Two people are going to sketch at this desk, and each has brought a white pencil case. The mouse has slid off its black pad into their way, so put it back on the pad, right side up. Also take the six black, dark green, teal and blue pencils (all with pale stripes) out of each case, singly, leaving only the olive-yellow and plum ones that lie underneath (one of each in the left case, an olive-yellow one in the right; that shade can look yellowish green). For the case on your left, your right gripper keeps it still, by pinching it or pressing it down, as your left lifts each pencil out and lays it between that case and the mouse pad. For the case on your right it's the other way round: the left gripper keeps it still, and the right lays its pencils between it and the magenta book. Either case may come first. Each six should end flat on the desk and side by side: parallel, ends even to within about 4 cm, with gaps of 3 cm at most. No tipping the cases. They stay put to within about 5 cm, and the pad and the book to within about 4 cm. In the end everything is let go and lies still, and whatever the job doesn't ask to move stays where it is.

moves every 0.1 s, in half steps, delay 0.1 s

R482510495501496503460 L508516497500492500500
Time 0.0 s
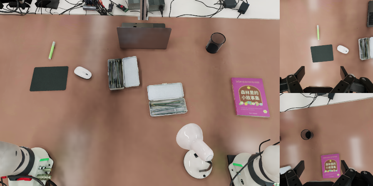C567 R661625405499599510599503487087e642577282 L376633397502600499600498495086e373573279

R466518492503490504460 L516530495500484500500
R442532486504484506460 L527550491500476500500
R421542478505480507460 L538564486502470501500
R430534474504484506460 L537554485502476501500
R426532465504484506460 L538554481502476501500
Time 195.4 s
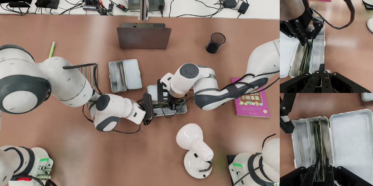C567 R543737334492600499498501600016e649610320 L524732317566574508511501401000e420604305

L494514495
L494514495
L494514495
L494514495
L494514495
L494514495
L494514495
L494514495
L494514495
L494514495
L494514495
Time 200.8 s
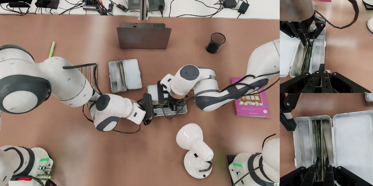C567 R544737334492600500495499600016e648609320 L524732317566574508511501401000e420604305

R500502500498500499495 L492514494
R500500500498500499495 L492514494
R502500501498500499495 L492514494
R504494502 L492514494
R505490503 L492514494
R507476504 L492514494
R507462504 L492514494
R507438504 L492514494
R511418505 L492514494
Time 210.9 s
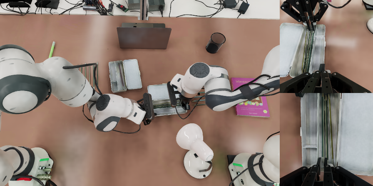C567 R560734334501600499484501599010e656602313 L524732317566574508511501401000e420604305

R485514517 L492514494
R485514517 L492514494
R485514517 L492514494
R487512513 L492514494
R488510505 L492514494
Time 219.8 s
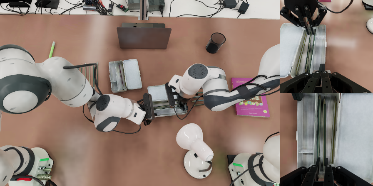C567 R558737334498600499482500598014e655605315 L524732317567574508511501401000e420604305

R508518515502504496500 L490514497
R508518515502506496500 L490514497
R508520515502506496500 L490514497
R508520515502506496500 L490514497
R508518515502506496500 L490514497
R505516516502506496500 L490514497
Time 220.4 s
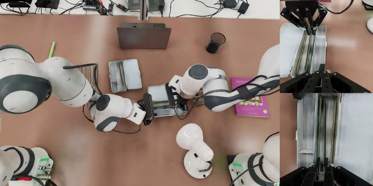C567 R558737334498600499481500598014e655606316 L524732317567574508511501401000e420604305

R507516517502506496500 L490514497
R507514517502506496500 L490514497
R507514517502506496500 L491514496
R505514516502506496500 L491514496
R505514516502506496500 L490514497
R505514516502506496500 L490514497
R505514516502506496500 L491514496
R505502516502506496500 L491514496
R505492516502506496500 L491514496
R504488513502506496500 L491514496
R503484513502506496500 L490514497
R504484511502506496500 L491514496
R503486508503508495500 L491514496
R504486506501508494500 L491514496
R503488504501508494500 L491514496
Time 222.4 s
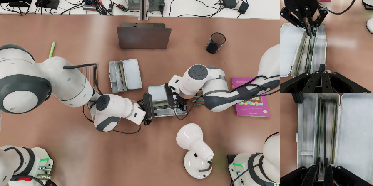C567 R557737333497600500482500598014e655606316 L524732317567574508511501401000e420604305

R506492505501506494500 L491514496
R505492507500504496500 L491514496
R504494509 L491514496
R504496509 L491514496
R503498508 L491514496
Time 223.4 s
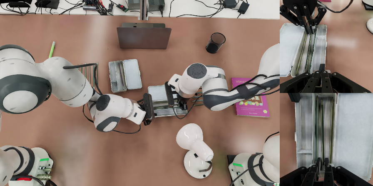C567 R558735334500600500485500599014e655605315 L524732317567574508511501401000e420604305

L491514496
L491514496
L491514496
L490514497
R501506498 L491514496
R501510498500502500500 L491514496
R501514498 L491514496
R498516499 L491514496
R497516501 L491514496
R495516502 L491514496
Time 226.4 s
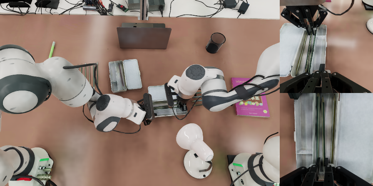C567 R558737334501600499485501599014e653605316 L524732317567574508511501401000e420604305

R502492505 L491514496
R502496505 L491514496
R502498505 L491514496
R502498505 L491514496
R502500505 L491514496
R502500505 L491514496
R502500505 L491514496
R502500505 L491514496
R502500505 L490514497
R503500504 L491514496
L491514496
L491514496
L491514496
R498500495 L491514496
R499500493 L491514496
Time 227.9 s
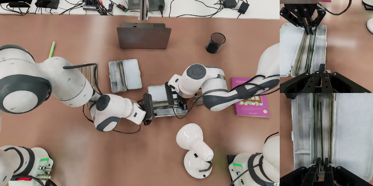C567 R558737335501600501486500599014e654605315 L524732317567574508511501401000e420604305

R499500493 L491514496
R499500493 L491514496
R498500495 L491514496
R498500495 L491514496
L491514496
L491514496
L491514496
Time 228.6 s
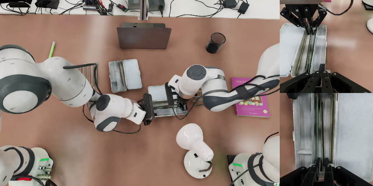C567 R558737334500600501486500599014e654605315 L524732317567574508511501401000e420604305

L491514496
L491514496
R499502502 L491514496
R499502502 L491514496
R499504502 L491514496
R499506502 L491514496
R499508502 L491514496
R499508502 L491514496
R499510502 L491514496
R499512502 L491514496
R499512502 L491514496
R499512502 L491514496
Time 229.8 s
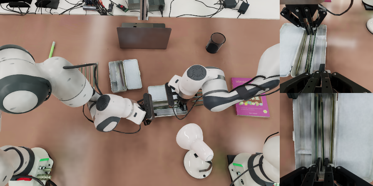C567 R558738334500600501486499599014e654605316 L524732317567574508511501401000e420604305

R496512503 L491514496
R496510503 L491514496
R496510503 L491514496
R496508503 L491514496
R496508503 L491514496
R496508503 L491514496
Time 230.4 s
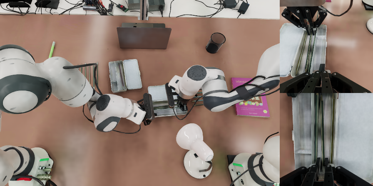C567 R559738334500600500486500599014e654606316 L524732317567574508511501401000e420604305

R494506504 L491514496
R494504504 L491514496
R495502502 L491514496
R496502503 L491514496
L491514496
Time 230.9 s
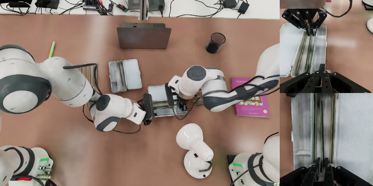C567 R558739334500600500486500599014e654606316 L524732317567574508511501401000e420604305

L491514496
L491514496
L491514496
R501502503500500500487 L491514496
R501502503500500500487 L491514496
R501502503500500500487 L491514496
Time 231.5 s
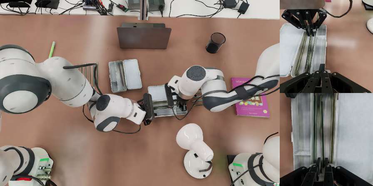C567 R558739334500600500486500599013e654606316 L524732317567574508511501401000e420604305

R502502501500500500495 L491514496
R502490501500500500495 L491514496
R502478501500500500495 L491514496
R502452501 L491514496
R503428499 L491514496
R517394497 L491514496
R538374496 L491514496
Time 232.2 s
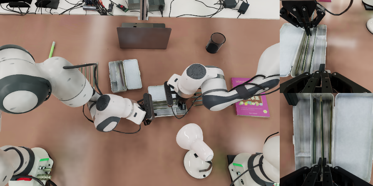C567 R555734335498600500487499599005e655605315 L524732317567574508511501401000e420604305

R575396493500496496495 L491514496
R609432488501496494495 L491514496
R630466478500496491495 L491514496
R637488473498496490495 L491514496
R632496470498496490495 L491514496
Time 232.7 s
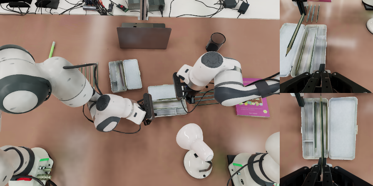C567 R565719337496600501489499599005e669600305 L524732317567574508511501401000e420604305

R628500473500496491495 L491514496
R595500476500494491495 L491514496
R594502478502494492495 L491514496
R595502481502492492495 L491514496
R607502482504494493495 L491514496
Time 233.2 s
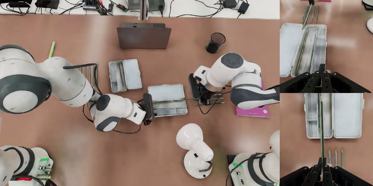C567 R582720335497600499491501600005e681599294 L524732317567574508511501401000e420604305

R589500482504494493495 L491514496
R593502480503494495495 L491514496
R594504478500492496495 L491514496
R601506477500492496495 L491514496
R579504477499492497495 L491514496
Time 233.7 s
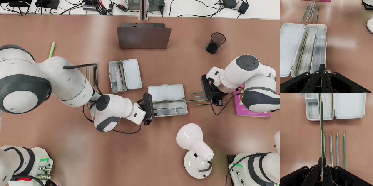C567 R598721335499600500491500600005e689598283 L524732317567574508511501401000e420604305

R575518475501494498495 L491514496
R571532475501494498495 L491514496
R571542475500494500495 L491514496
R555536476497492501495e525512463 L491514496
R539538477499492502495 L491514496
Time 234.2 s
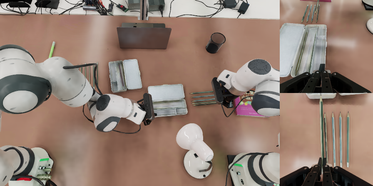C567 R612726334501600501492499600005e694599274 L524732317567574508511501401000e420604305

R523538480499492502495 L491514496
R514538480499492502495 L491514496
R507530481499494502495 L491514496
R502524483499494502495 L491514496
R499520488 L491514496
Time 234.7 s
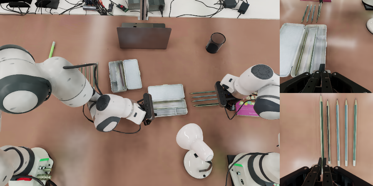C567 R617733333500600500491500600005e696602274 L524732317567574508511501401000e420604305

R499520488 L491514496
R500516491 L491514496
R498514495 L491514496
R499514497 L491514496
R498512499 L491514496
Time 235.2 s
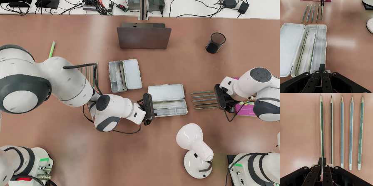C567 R618737331499600500489500599005e696603276 L524732317567574508511501401000e420604305

R498510499 L491514496
R497504501 L491514496
L491514496
L491514496
R498496499 L491514496
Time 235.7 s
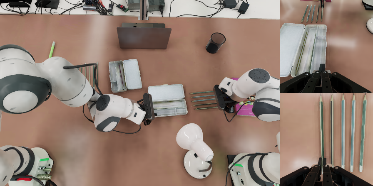C567 R618739331500600500489500599005e696604278 L524732317567574508511501401000e420604305

R496496498 L491514496
R499498497 L491514496
R499498497 L491514496
R500498496 L491514496
R500498496 L491514496
R500498496 L491514496
R500498496 L491514496
R500498496 L491514496
R501498494 L491514496
R502500496 L491514496
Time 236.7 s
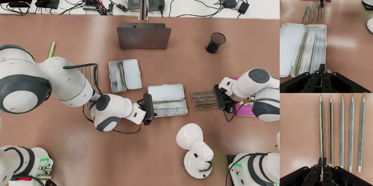C567 R617739332499600500489499599005e696604278 L524732317567574508511501401000e420604305

R504500497 L491514496
R505500498 L491514496
R506500501 L491514496
R506500501 L491514496
R506500501 L491514496
R506500501 L491514496
R504500500 L491514496
R504500500 L491514496
R504500500 L491514496
L491514496
L491514496
L491514496
L491514496
L491514496
L491514496
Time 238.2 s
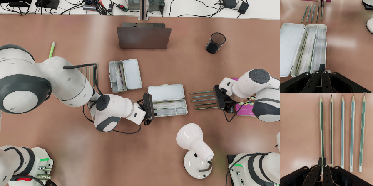C567 R618739331499600500489500599005e696603277 L524732317567574508511501401000e420604305

L491514496
L491514496
L491514496
R498482499500500500514 L491514496
R498462499500500500509 L491514496
R486430497498500499509 L491514496
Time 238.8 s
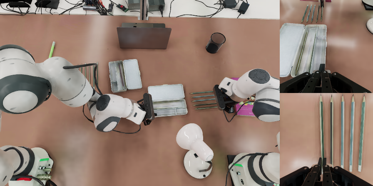C567 R617738332500600501489499599011e696602276 L524732317567574508511501401000e420604305

R477406493 L491514496
R457412492 L491514496
R440428490 L491514496
R428448491 L491514496
R416466494 L491514496
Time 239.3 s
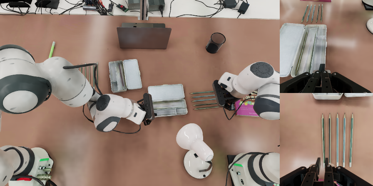C567 R610723331501600502488498599014e694598271 L524732317567574508511501401000e420604305

R405480497 L491514496
R400488503497506501500 L491514496
R398490511497506501500e443496595 L491514496
R397492518498506499500e434494596 L491514496
R396494519497506501500 L491514496
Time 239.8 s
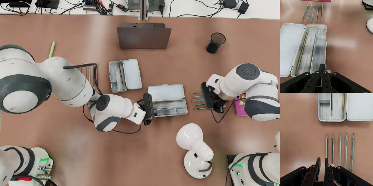C567 R594720326500600501487499599014e688597281 L524732317567574508511501401000e420604305

R394494520497506501500 L491514496
R392496519497508501500 L491514496
R393496518497508501500 L491514496
R394506519497508501500 L491514496
R395516517497506501500 L491514496
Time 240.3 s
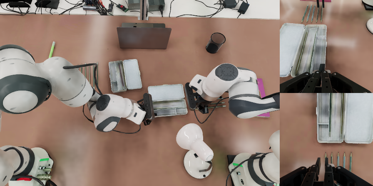C567 R576720326501600501488499599014e675596296 L524732317567574508511501401000e420604305

R398522516497506501500 L491514496
R416536516497506501500 L491514496
R433542518497506501500 L491514496
R457538519497506501500 L491514496
R474536521499506502500 L491514496
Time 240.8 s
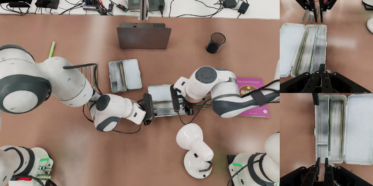C567 R561725325501600501488500599014e660597306 L524732317567574508511501401000e420604305

R483536521 L491514496
R489528517 L491514496
R491530513 L491514496
R489528513 L491514496
R488528510 L491514496
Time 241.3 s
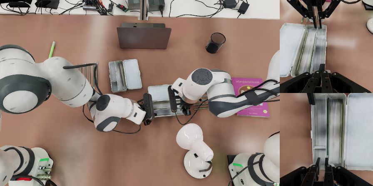C567 R560730326501600501489499599014e657598309 L524732317567574508511501401000e420604305

R487528509 L491514496
R486528506 L491514496
R486526506 L491514496
R486524506 L491514496
R486524506 L491514496
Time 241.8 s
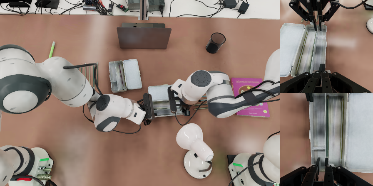C567 R560733326501600502489498599014e655599310 L524732317567574508511501401000e420604305

R486522506 L491514496
R486522506 L491514496
R487520504496504503500 L491514496
R485518504496504503500 L491514496
R485518504495504502500 L491514496
